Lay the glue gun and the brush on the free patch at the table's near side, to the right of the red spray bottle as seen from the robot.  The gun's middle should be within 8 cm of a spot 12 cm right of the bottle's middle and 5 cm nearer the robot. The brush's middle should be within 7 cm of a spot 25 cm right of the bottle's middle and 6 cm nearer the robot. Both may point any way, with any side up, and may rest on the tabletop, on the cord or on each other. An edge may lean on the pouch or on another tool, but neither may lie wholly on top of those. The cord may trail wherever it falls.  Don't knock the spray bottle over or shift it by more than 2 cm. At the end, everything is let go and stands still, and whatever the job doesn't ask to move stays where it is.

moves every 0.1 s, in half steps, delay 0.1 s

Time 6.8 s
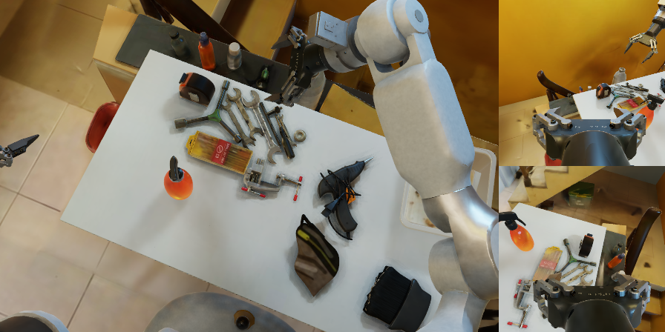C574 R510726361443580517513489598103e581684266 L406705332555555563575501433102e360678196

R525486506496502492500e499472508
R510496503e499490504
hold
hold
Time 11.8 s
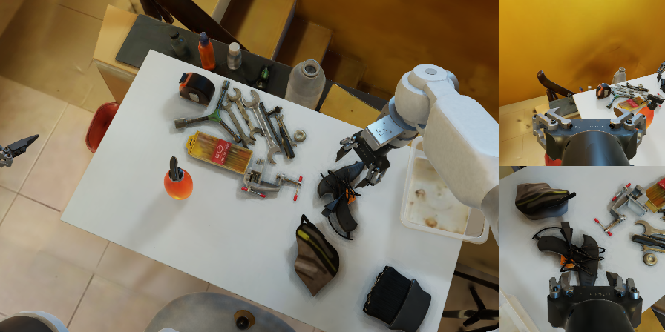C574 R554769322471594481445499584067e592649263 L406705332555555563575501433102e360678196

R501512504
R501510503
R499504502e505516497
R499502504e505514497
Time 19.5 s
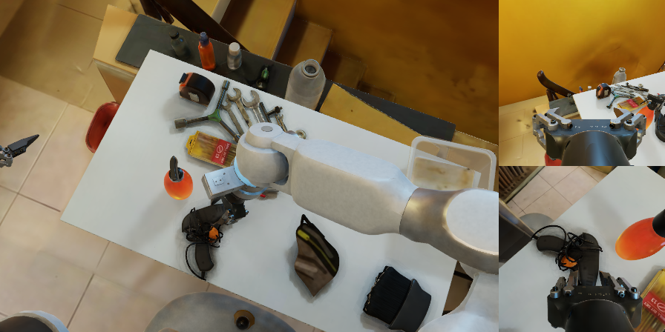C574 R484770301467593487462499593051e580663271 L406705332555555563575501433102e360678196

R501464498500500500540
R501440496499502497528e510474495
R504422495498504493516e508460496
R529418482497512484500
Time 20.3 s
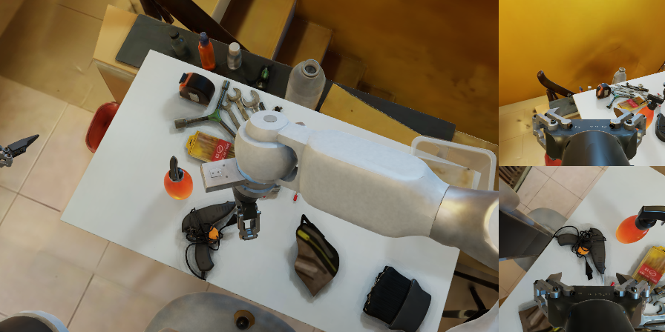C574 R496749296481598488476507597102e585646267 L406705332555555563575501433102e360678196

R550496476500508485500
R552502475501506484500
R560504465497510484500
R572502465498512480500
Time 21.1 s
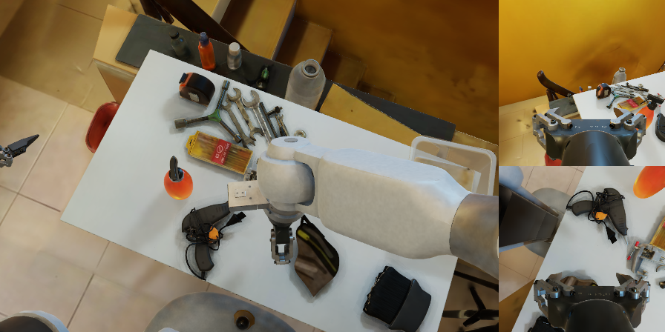C574 R517748285499599488495512599102e579617261 L406705332555555563575501433102e360678196

R549502472497508489500
R551502472497510489500e471454484
R563502468500512485500e471450480
R574502461501512484500
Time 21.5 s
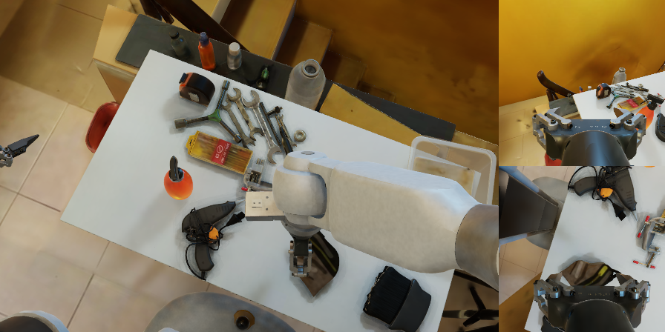C574 R528748280506599488504512599102e576609257 L406705332555555563575501433102e360678196

R550502470499508489500
R548500469499510491500e473466485
R559500467500514487500e468458481
R576500461499514485500
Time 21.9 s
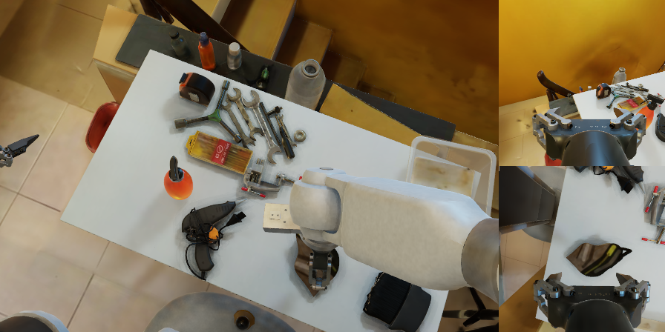C574 R539748275513598488513510599102e573603253 L406705332555555563575501433102e360678196

R550500470499508491500
R547500471501510492500e480474485
R560500465501514490500e475470481
R574500459500514487500
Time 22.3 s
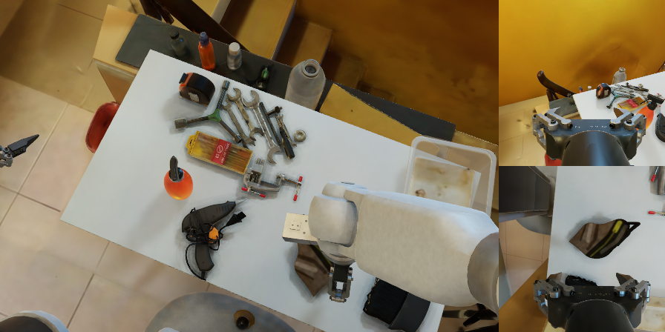C574 R550748269519597487522508597102e571598249 L406705332555555563575501433102e360678196

R548500469498510493500
R547500471500510494500e492484487
R559500467502514492500e489480482
R570500458501514492500
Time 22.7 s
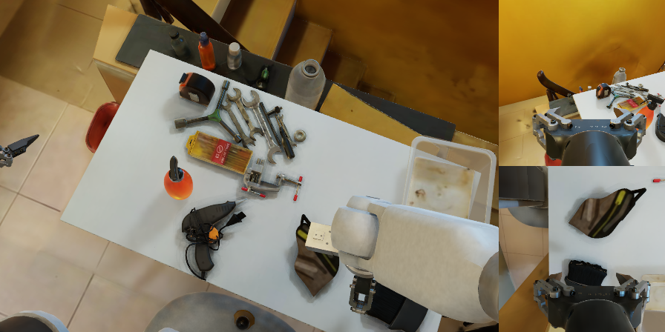C574 R561748264523596487530506595102e571595246 L406705332555555563575501433102e360678196

R546500469499510496500
R545500470500512494500
R559502467500514494500e499490489
R568504459500516494500e500490487
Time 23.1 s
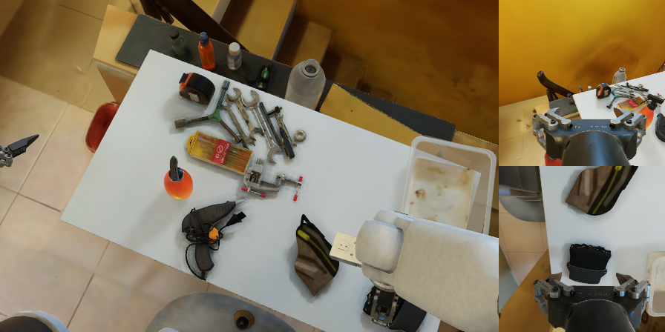C574 R572748259526596486538503593102e572593243 L406705332555555563575501433102e360678196

R547502471500510494500
R541514471499512496500
R545526470501514496500
R544528468501514496500
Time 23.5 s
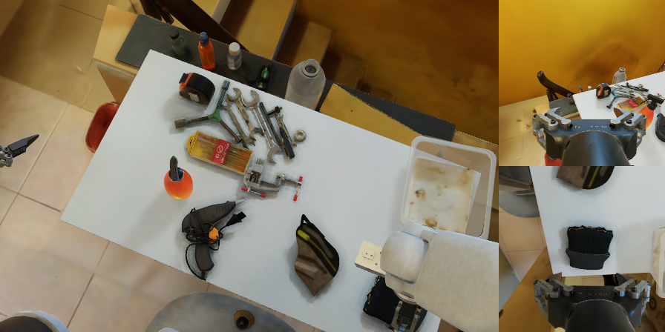C574 R582750254529595485545500589102e573593242 L406705332555555563575501433102e360678196

R528518479499508497500e500510513
R515522486e495514523
R513526494499502497500
R509526490
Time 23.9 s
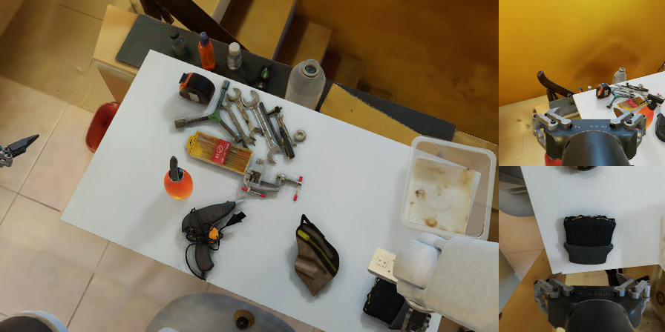C574 R587755251529594484549500587102e576596244 L406705332555555563575501433102e360678196

R509522492
R506518494500504500500
R504510495
R503510497
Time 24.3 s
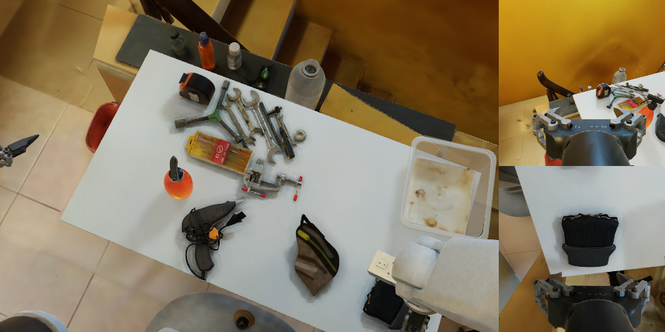C574 R588759250529594483550499586102e577600248 L406705332555555563575501433102e360678196

R503514497
R501516496
R501514496
R501508496
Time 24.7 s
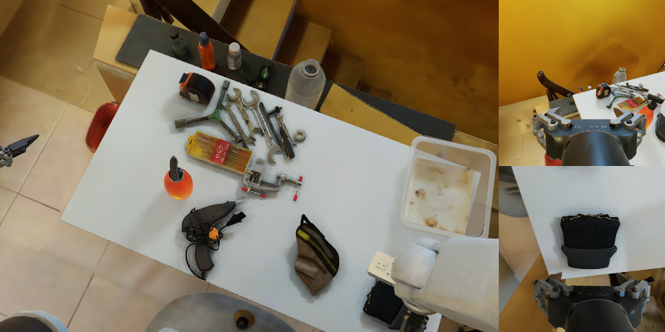C574 R588761250529594483551499586102e578602249 L406705332555555563575501433102e360678196

hold
hold
hold
R501506498
R503512499
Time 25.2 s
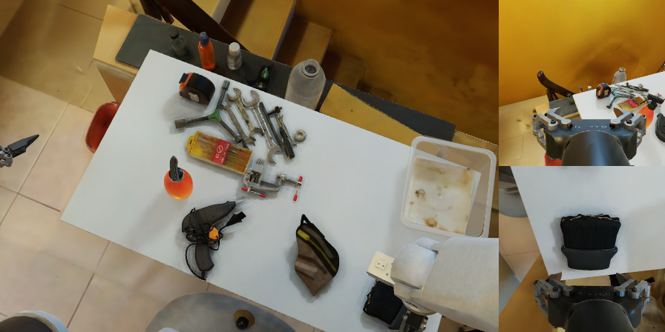C574 R588762250529594483551499586102e579603250 L406705332555555563575501433102e360678196

R504514501
R502514501
R502514501
R503510499
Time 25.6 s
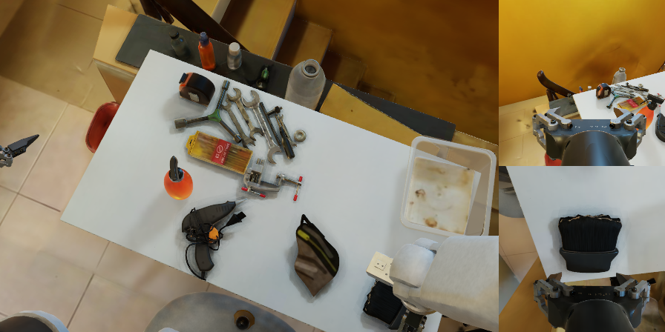C574 R589765250529594483551499586102e580605251 L406705332555555563575501433102e360678196

R502510501
R502512501
R501516498
R501516498
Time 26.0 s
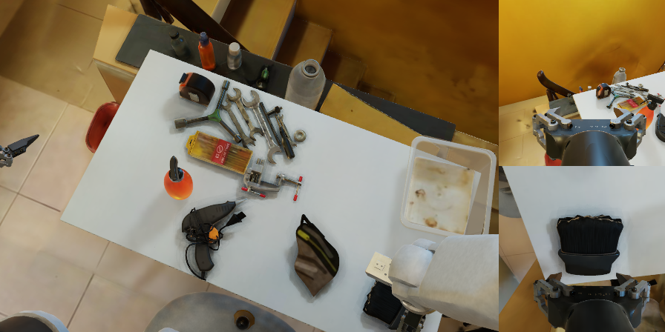C574 R589767250529594483551499586102e580608253 L406705332555555563575501433102e360678196

R498514499
R500514500
R499510502
R499510502
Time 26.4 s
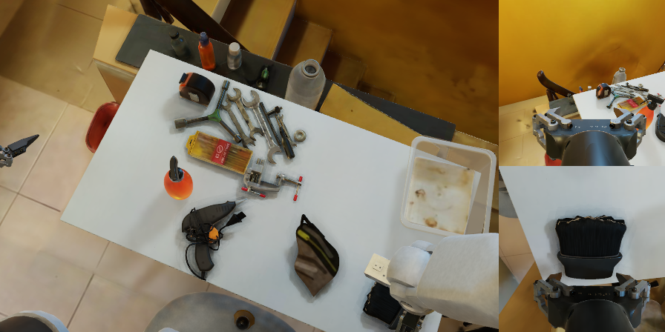C574 R589770250529594483551499586102e581610254 L406705332555555563575501433102e360678196

R499514502
R497514501
R497508501
hold
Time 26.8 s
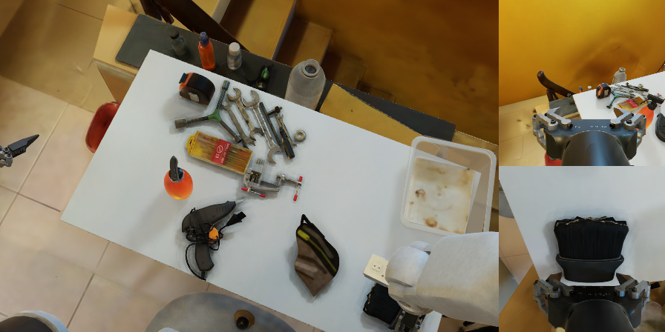C574 R589772250529594483551500586102e582613256 L406705332555555563575501433102e360678196

hold
hold
R498500499500500500460
R500500500500500500460
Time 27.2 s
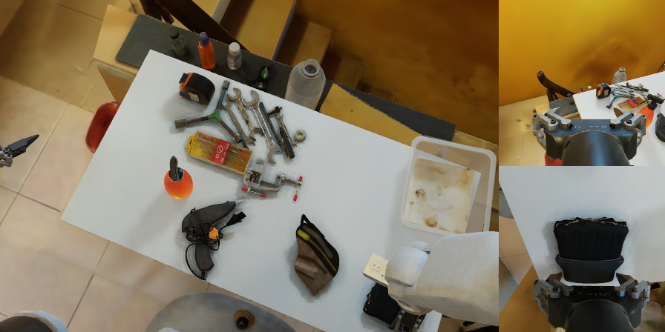C574 R589773250529594483551499586099e582613256 L406705332555555563575501433102e360678196

R500500500500500500460
R500500500500500500460
R500500500500500500460
R500482500
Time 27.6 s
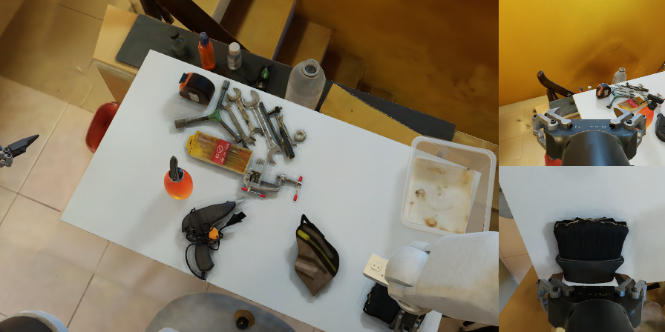C574 R589773250529594483551499586096e581612255 L406705332555555563575501433102e360678196

R500466500
R501444498500496500490
R501432496499492497490
R501430498499478497490
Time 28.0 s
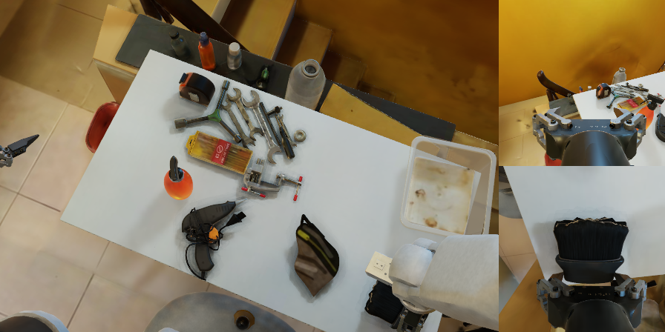C574 R589765250529594484550500587096e579605251 L406705332555555563575501433102e360678196

R500434500497466497490
R489438501497464497490
R481442507497462497490
R466452514497462497490e472462468
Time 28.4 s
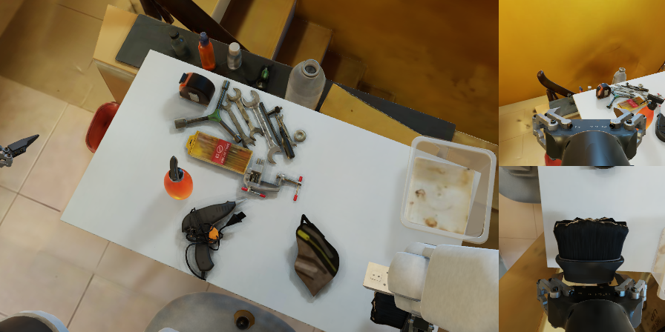C574 R587752252534594490529500596096e571594245 L406705332555555563575501433102e360678196

R458462520497462497490e483474474
R446476523498462499490
R448482525496462499490
R448488523494462498490e486498506
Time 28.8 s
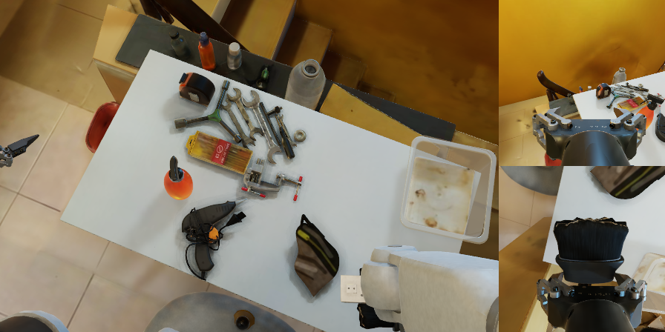C574 R578745257536593498502502600096e565588241 L406705332555555563575501433102e360678196

R447494529496460499490e498504508
R441500525497462501490
R444500524496462499490
R446500525494462498490e493510517
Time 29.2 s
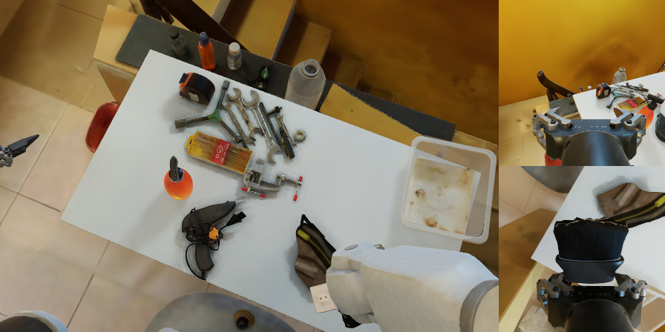C574 R567744263536593506474504596096e562588243 L406705332555555563575501433102e360678196

R445500526496460499490e508514515
R442500530497462503490
R445500528496464501490
R448498531498464499490e503512516
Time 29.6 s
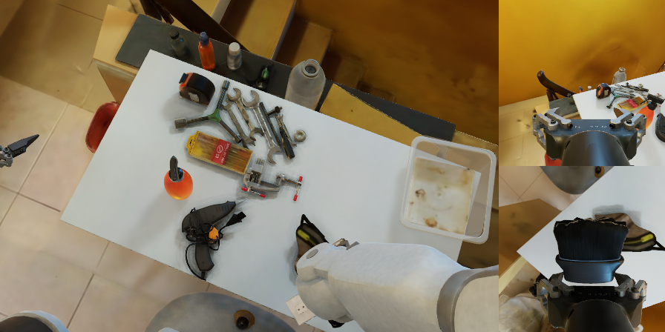C574 R555744268533593513448507585096e560590246 L406705332555555563575501433102e360678196

R444500530497462501490e514516515
R445502528497462503490
R444502530497462503490
R446500531497464501490e512516514
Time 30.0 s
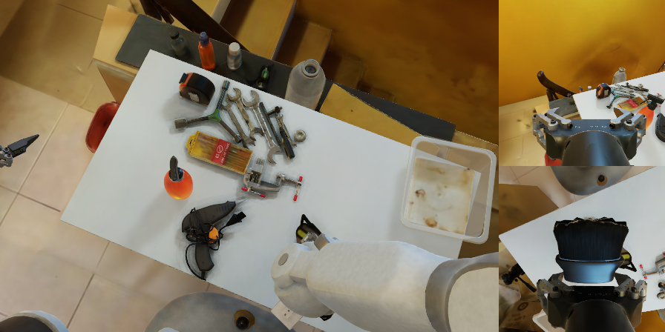C574 R544744275528594520426508567096e560592249 L406705332555555563575501433102e360678196

R444500530497464503490e517518514
R442500530498464506490
R446498531499464504490
R446500531499462502490e516522516
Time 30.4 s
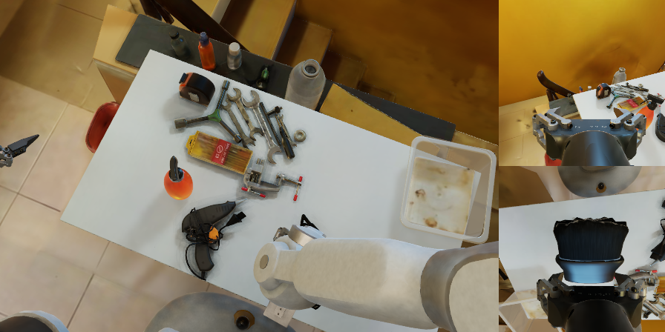C574 R532744281519595524411507544096e561595252 L406705332555555563575501433102e360678196

R446500531499462502490e525528519
R443502528498464506490
R446500531498464506490
R448504531499464504490e520532521
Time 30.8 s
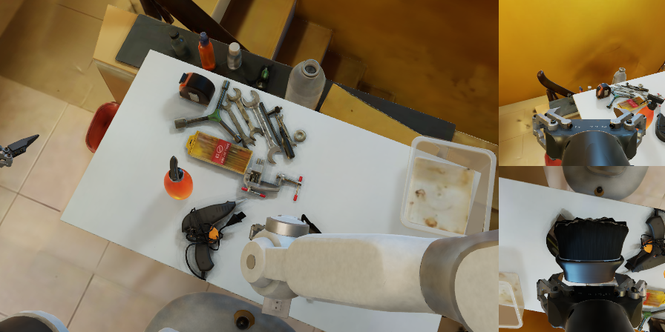C574 R521744287509596527402504517096e564599255 L406705332555555563575501433102e360678196

R448508531501464503490e531546529
R445520526500466506490
R450528526499464504490
R469544519499464502490e525560533
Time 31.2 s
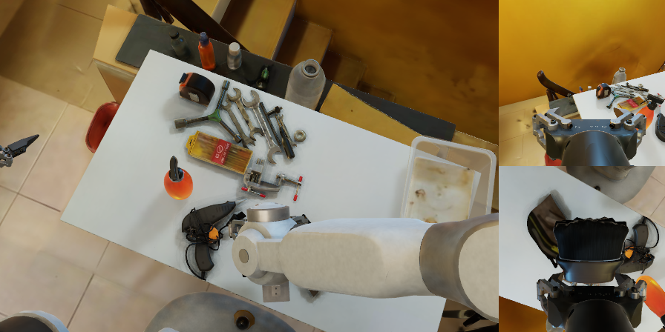C574 R509747293498596528401501490096e567606259 L406705332555555563575501433102e360678196

R481556513501464503490e544576533
R490566499498478506490
R501562498497490501490
R506552500498494499490e529570520
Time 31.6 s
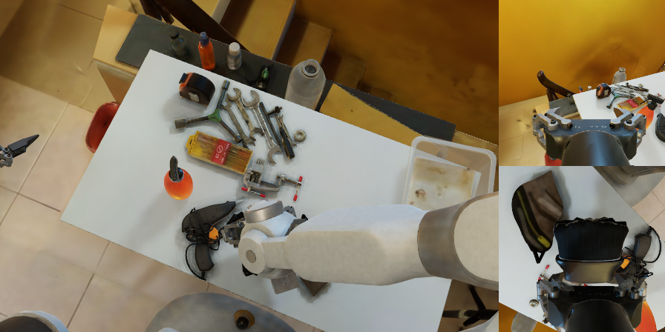C574 R505758295490596527405499469096e571618265 L406705332555555563575501433102e360678196

R502542501e541576515
R499536497
R496526499
R502520501e531554502
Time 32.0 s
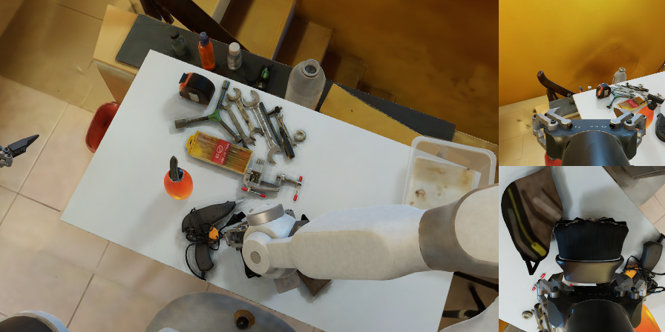C574 R505766295489596526406499467096e576630268 L406705332555555563575501433102e360678196

R502518501e540564498
R496512499
R496510501
R499512502e527548496
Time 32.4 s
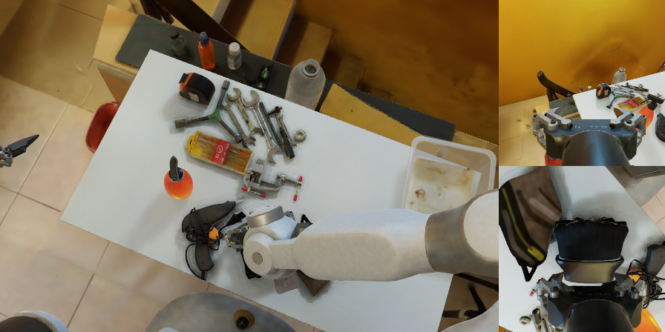C574 R505769294489596526406499467096e581639268 L406705332555555563575501433102e360678196

R501516503e534560492
R498514499
R497504501
Re507510498
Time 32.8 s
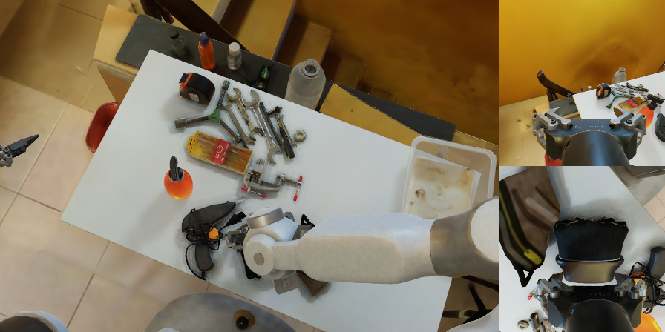C574 R505772294489596526406499467096e585646268 L406705332555555563575501433102e360678196

Re507510498
hold
hold
hold
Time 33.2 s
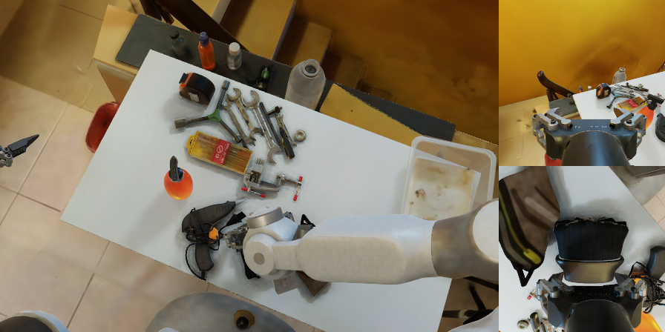C574 R505772295489596526406499467096e585647267 L406705332555555563575501433102e360678196

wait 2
R500498500500500500514
R500494500500500500508
R501478498500500500506e521512488
R501464498e527508481
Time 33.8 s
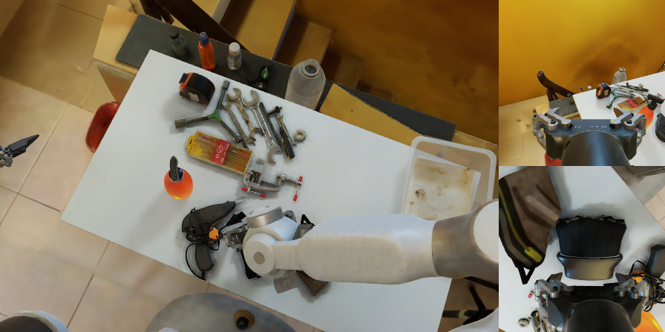C574 R506770295490596527406499467101e586646267 L406705332555555563575501433102e360678196

R495436496
R495412496
R495398503
R497400501e520452471
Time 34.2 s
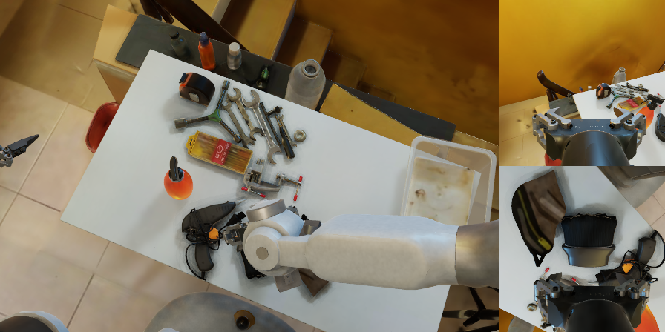C574 R506757295490596526406499467102e591642262 L406705332555555563575501433102e360678196

R500416500e519464473
R496432499
R498462499
R497488501
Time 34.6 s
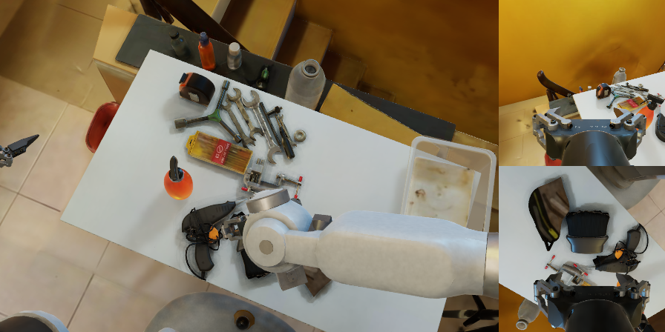C574 R506742295490596526406499467102e593634258 L406705332555555563575501433102e360678196

R499502496
R499502496
R499502496
R499502496
R501502496
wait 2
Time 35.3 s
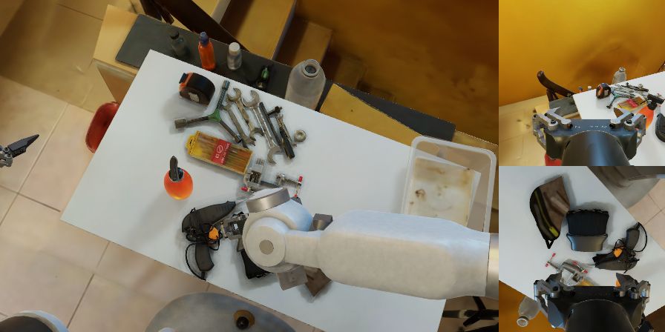C574 R505740295489596527406499467102e594633257 L406705332555555563575501433102e360678196

hold
hold
hold
hold
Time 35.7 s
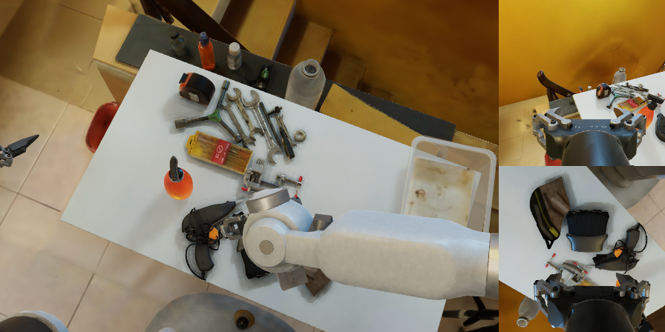C574 R505740295490596527406499467102e594633257 L406705332555555563575501433102e360678196

hold
hold
hold
hold
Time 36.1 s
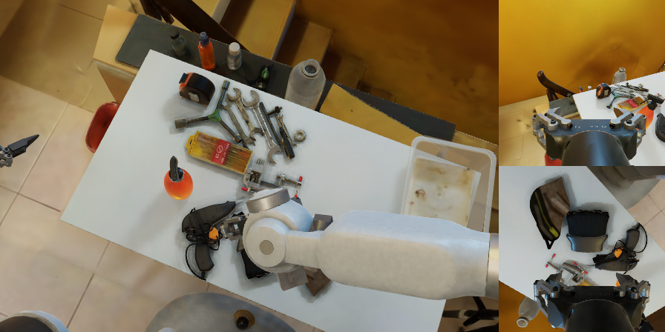C574 R505740295490596527406499467102e594633257 L406705332555555563575501433102e360678196

hold
hold
hold
hold
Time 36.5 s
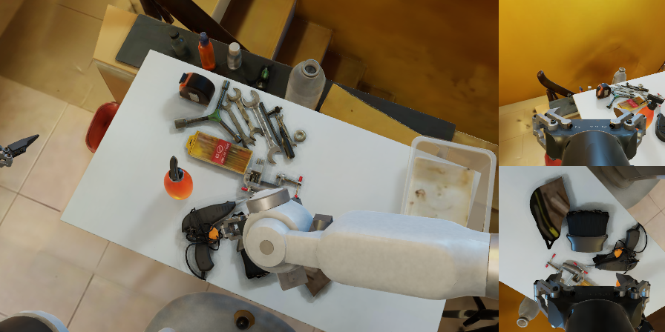C574 R505740295490596527406499467102e594633257 L406705332555555563575501433102e360678196

done
